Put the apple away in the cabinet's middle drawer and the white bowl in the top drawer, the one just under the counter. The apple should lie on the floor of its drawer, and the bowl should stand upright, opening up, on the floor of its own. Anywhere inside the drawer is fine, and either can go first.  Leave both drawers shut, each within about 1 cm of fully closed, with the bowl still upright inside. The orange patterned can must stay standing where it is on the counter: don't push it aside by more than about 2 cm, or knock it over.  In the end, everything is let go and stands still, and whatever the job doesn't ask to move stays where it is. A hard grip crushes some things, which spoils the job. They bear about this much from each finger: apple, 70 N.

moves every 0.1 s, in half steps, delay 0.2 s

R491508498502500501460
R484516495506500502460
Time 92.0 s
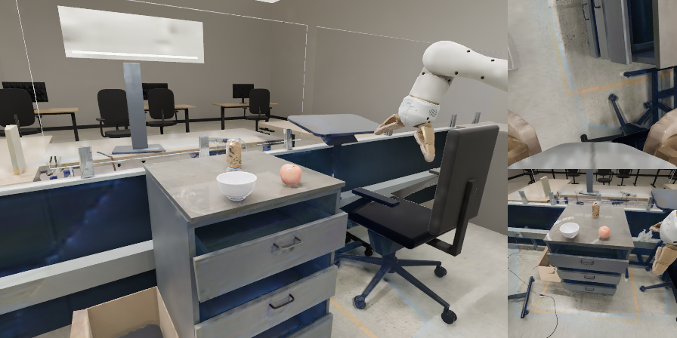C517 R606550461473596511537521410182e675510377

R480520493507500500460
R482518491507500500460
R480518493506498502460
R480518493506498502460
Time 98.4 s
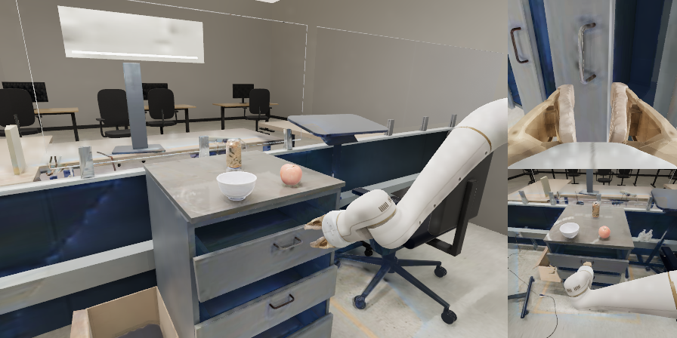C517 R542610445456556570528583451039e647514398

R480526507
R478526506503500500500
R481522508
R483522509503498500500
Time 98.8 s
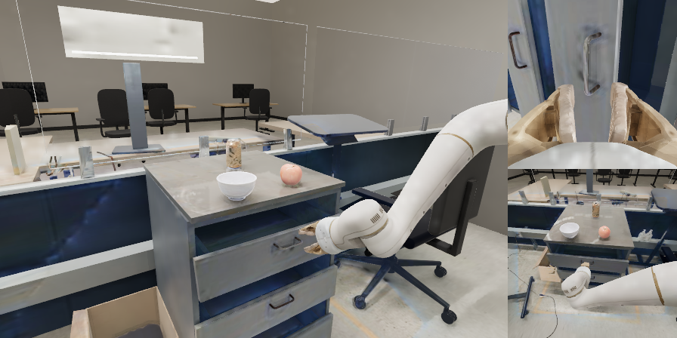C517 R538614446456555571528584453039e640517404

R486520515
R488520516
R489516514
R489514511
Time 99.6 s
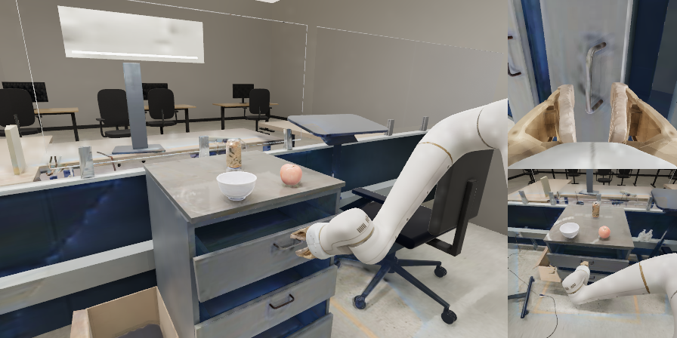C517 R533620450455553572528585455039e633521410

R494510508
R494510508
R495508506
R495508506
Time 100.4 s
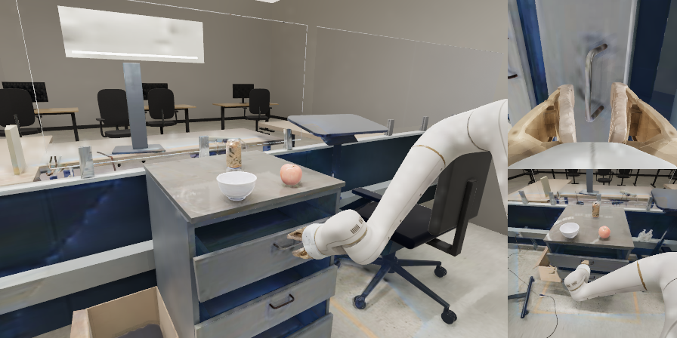C517 R531623454456553572528585455039e630523413

R495508506
R494508508
R495508506
R496506502500500500461
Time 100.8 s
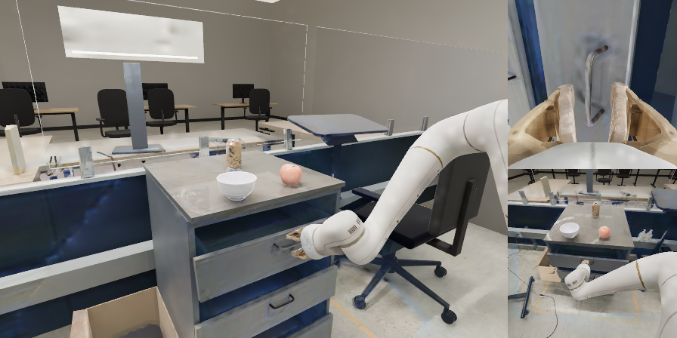C517 R530624455456553572528585455039e629523414

R497504500500500500461
R499502502500500500476
R499498502502500501493
R499498502502500501493
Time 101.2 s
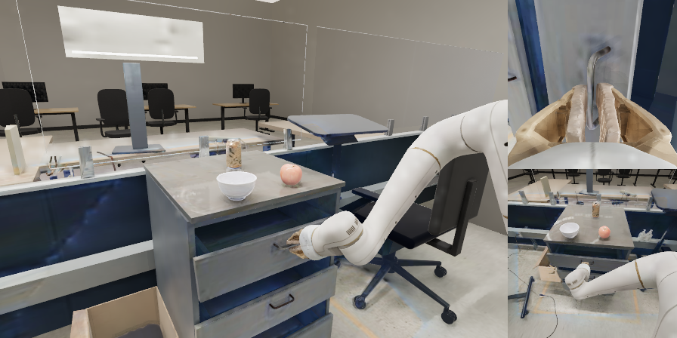C517 R529625455456553572528585454007e628524415

R499500502500500500493
hold
hold
hold
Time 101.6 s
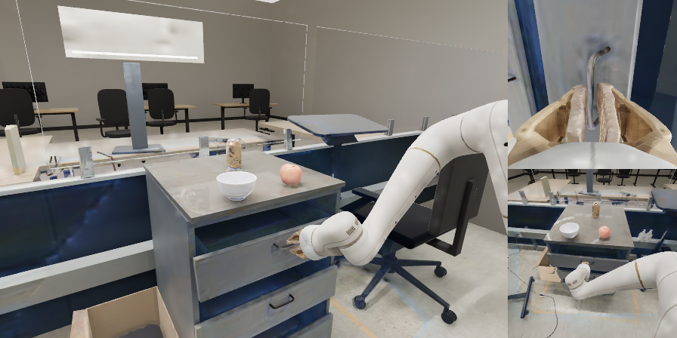C517 R529625456456553572528585455007e628524415

hold
R505500494
R508500486
R514500478
R516500472498500499493
R516500472
R518500471497500498493
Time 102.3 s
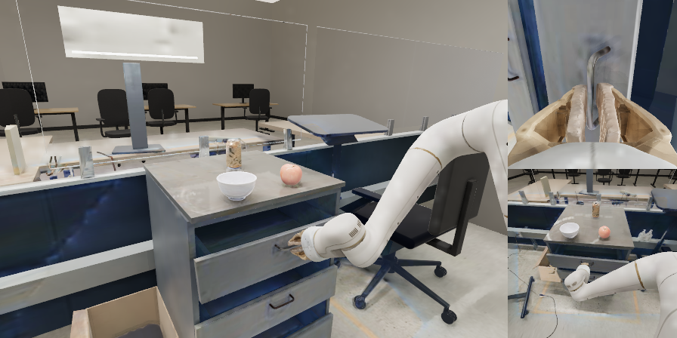C517 R531625453456553572528585455007e629524414

R518500471
R518500471
R518500471497500498493
R514500475
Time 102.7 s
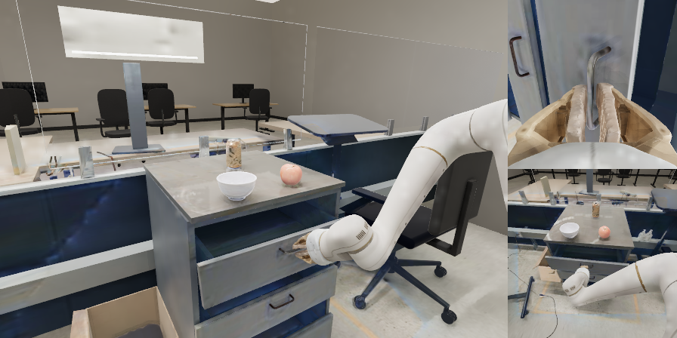C517 R534625448456555571528584453007e631522412

R514498475
R515500474
R518500471498500499493
R518500471497500498493
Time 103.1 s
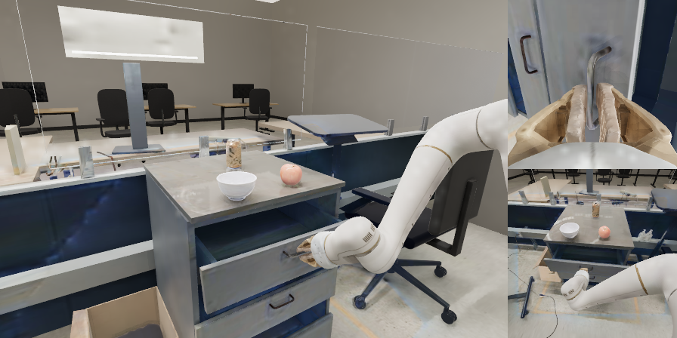C517 R536625444457556571529583452007e632521410

R516500472
R516500472497500500493
R518500471496500499493
R518500471
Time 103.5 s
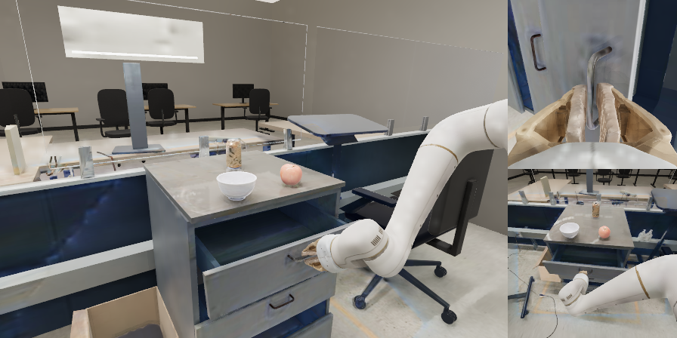C517 R539625439457557570530582451007e634520408

R518500471
R516500472498498499493
R516500472
R518500471497500498493
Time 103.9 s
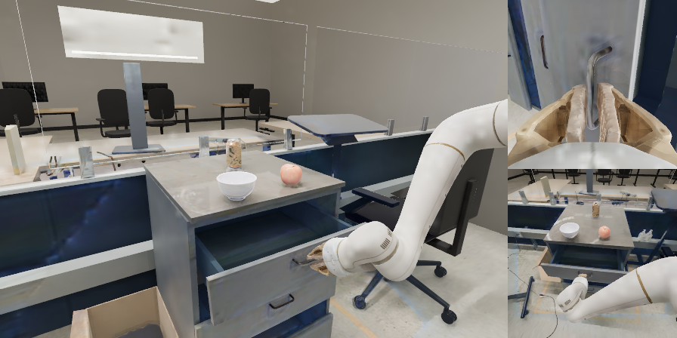C517 R542625434458559569530581450007e636518405

R519500469
R518500471
R518500473498500499493
R517500475
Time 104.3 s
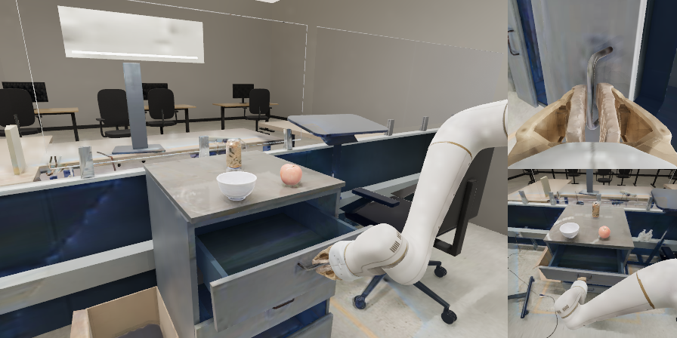C517 R545625429458560568531580449007e638517403

R517500475497500498493
R515500477
R514500478
R513500480
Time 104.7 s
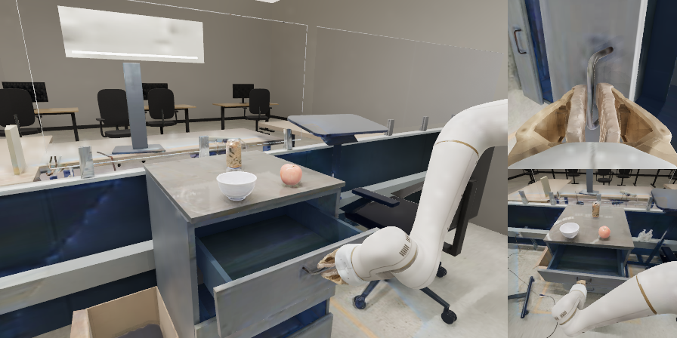C517 R548625424459562567532579447007e639516400

R512500481498500499493
R511500483
R509500484
R509500484
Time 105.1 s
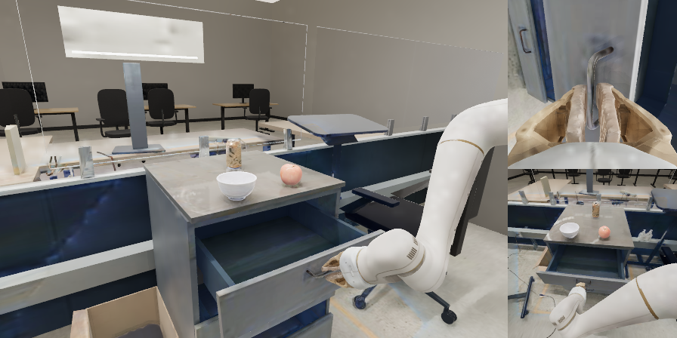C517 R550625421459562567532578447007e640515399

R508500486
R508500486498500499493
R507500488
R509500489
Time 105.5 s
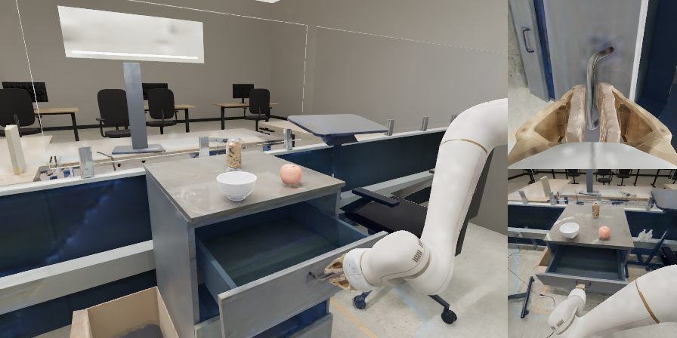C517 R552625419459562567533578447007e641515397

R509500489
R507500488
R507500488498500499493
R507500488
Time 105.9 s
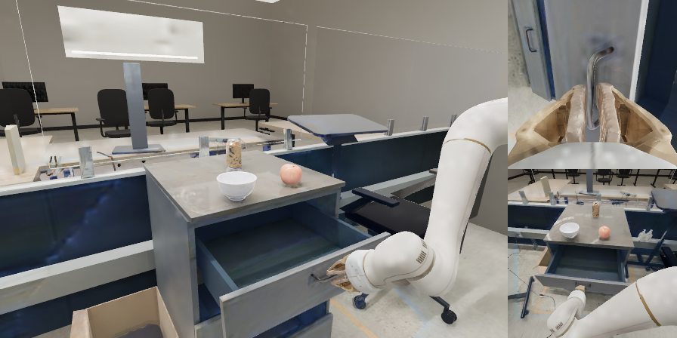C517 R553625417459563566533578446008e642515396

R509500489
R509500489
R507500488
R506500492498500499531
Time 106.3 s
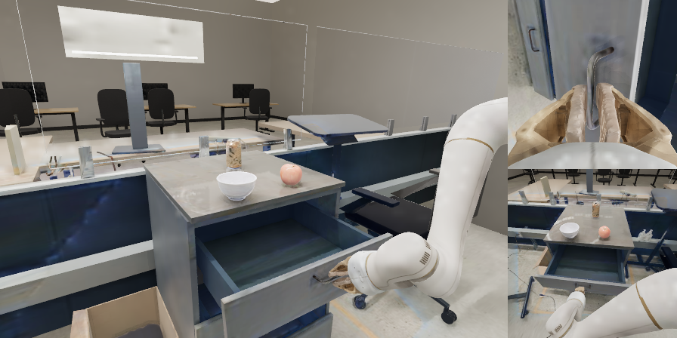C517 R554625415460564566533577446008e642514395

R504500495498500499531
R502500497499500502523
R502500497500500500505
hold
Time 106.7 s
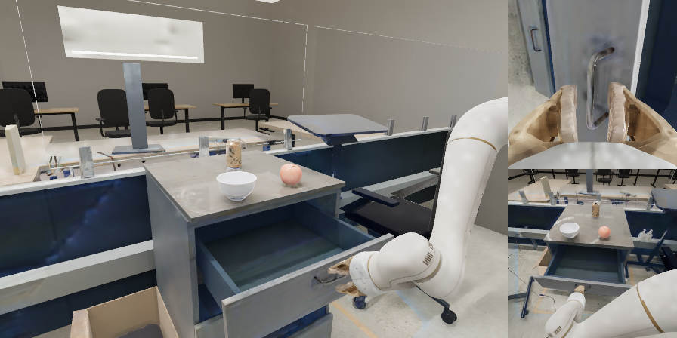C517 R554625414460564565534577446035e643514394

hold
hold
hold
hold
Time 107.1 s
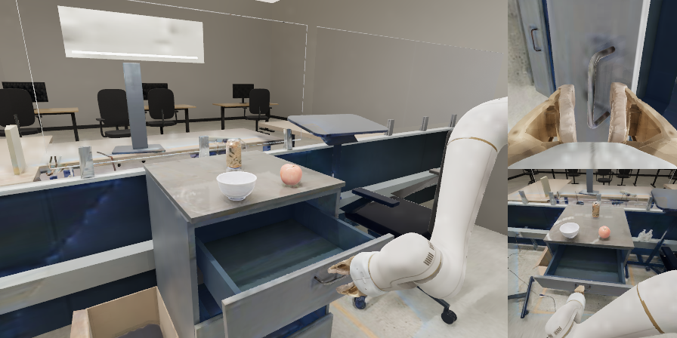C517 R554625414460564565534577446037e643514394

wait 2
R505492494
R509482489
R509476484
R509474484
R507480488
R503478492500500500509
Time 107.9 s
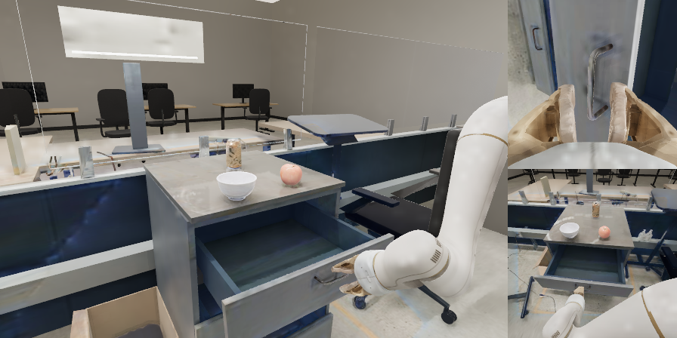C517 R556622411460564565534577446037e647512389

R503474492500498497509
R503470492500496497505
R502468494
R502468497501498498500
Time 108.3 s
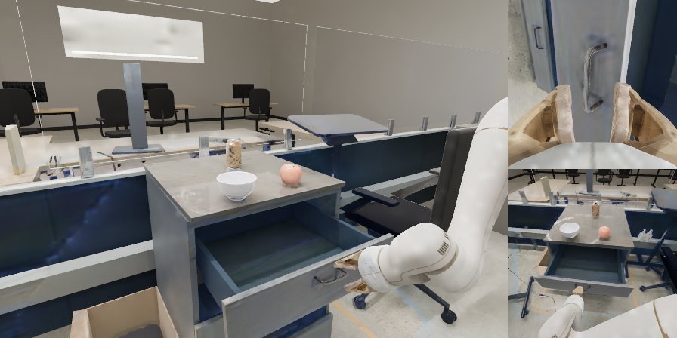C517 R557618409460565565536576446045e652510383

R501478498
R497480508500498497500
R489480514500494493500
R487476517500494493500
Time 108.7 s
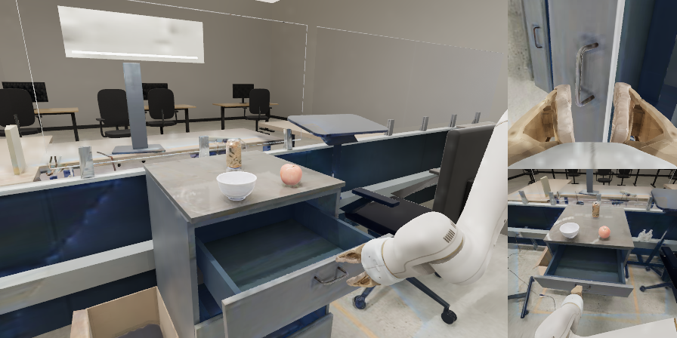C517 R557613408460565564539576447045e657509376

R487478517499494494500
R487478517499492494500
R491482516499494494500
R489482517499496494500
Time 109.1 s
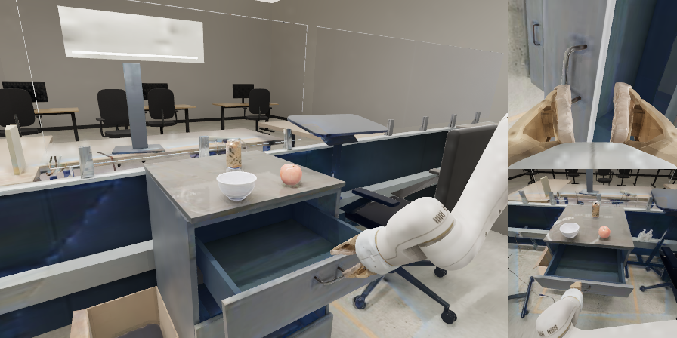C517 R554608410460567562546573450045e659509376

R485482519500494493500
R483482519500492493500
R484484518500492493500
R484484518498492493500
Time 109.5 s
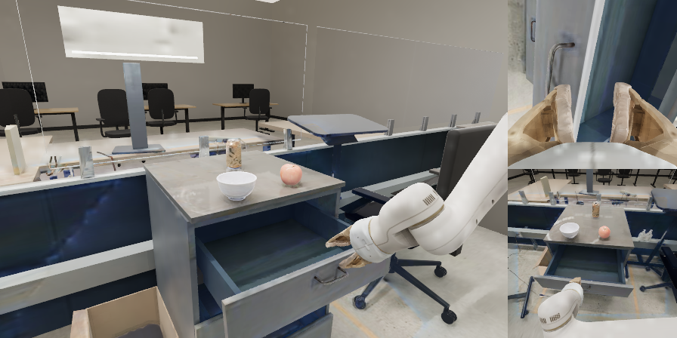C517 R552604414460569560553571453045e660509376

R484484518498492493500
R488486516499494494500
R488488516499494494500
R487486517499492494500
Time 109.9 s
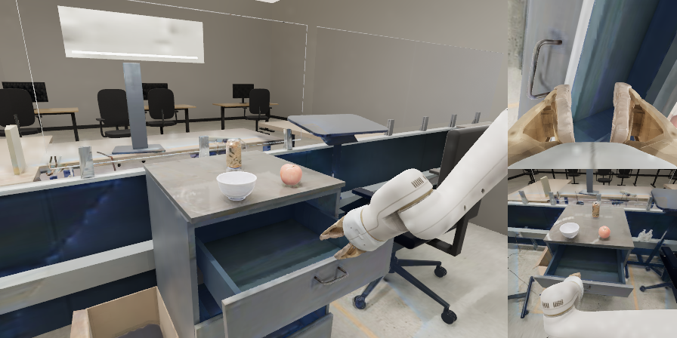C517 R549601417460571558559568457045e660509378

R485484519500492493500
R484482518500492493500
R483484519498492493500
R484484521498492493500
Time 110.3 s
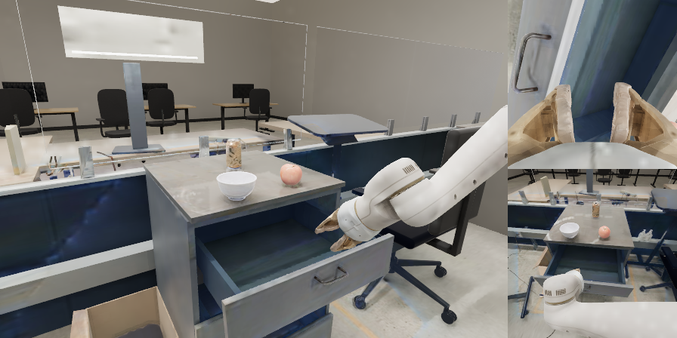C517 R546597420460573556565565462045e660509379

R488488516499494494500
R488488516501494496500
R485486516499492494500
R485484519499492494500
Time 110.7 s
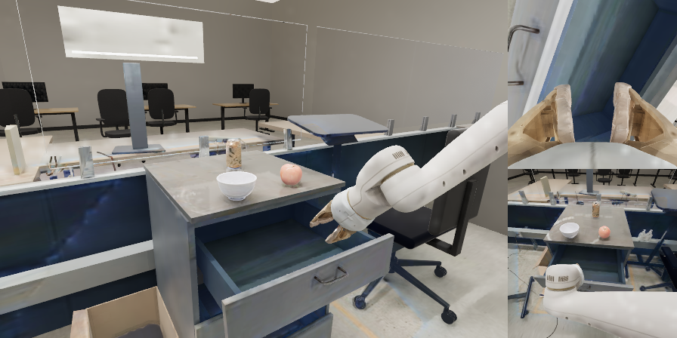C517 R543594422460574554570562466045e659509382

R484484521500492493500
R484484521500490493500
R483484519498490493500
R488488516498494496500
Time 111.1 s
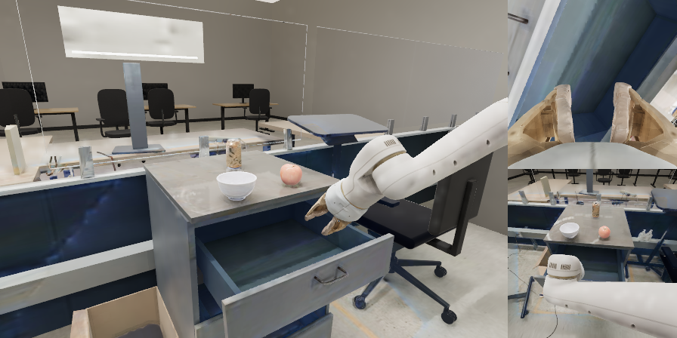C517 R540590426461576552576559471045e658510384

R488488516499494494500
R487486517500492493500
R483484519499492494500
R483484519499490494500
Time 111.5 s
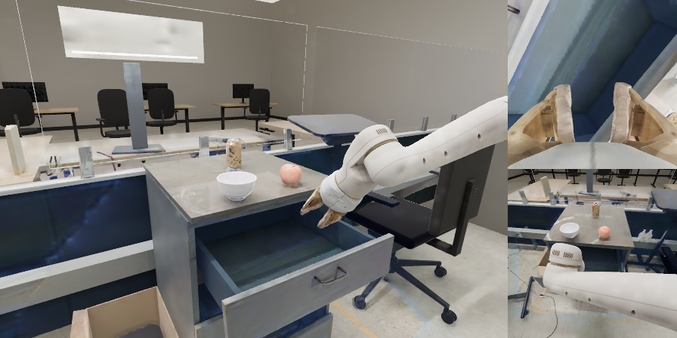C517 R538587428461578549580555476045e656511387

R484484521499490494500
R484484521499492494500
R487490517499494494500
R487490517499492494500
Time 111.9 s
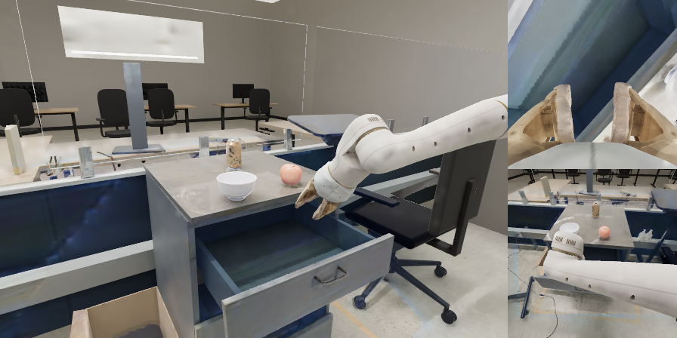C517 R535583432461579547584552482045e655511390

R485488519499492494500
R484484521499492494500
R483486519499490494500
R484486521499490494500
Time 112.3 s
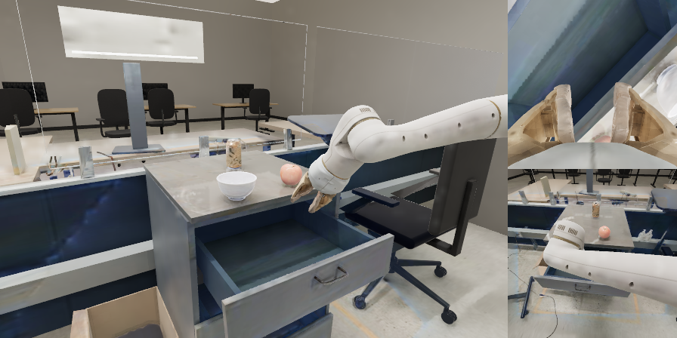C517 R532580435461581545587548488045e652512393

R484486521499490494500
R487490517501494496500
R487490517501494496500
R484488521499490494500
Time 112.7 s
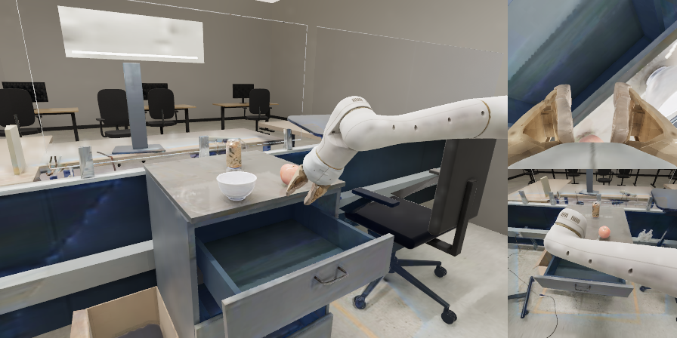C517 R529576438461582542589545494045e649513397

R483488522499490494500
R483488522499490494500
R481488521499490494500
R483488522499490494500
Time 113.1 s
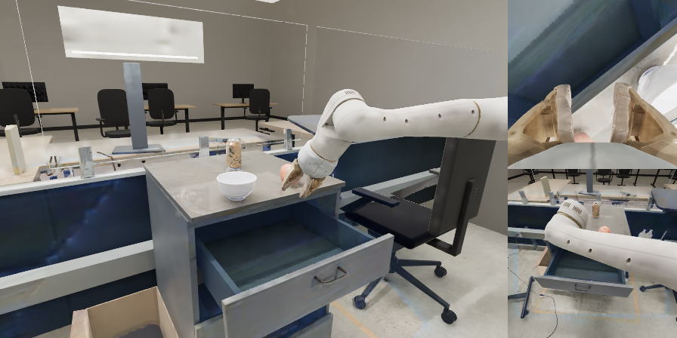C517 R526573441462583540591541501045e646514400

R487492517498494496500
R487492517500494497500
R484490521501490496500
R485490523499490494500
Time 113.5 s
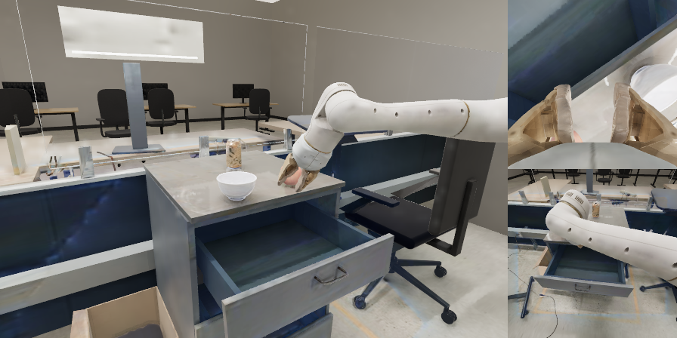C517 R523570444462585537592538507045e643516403

R482490524499490494500
R482490524499490494500
R484490521498492496500
R484492521498492496500
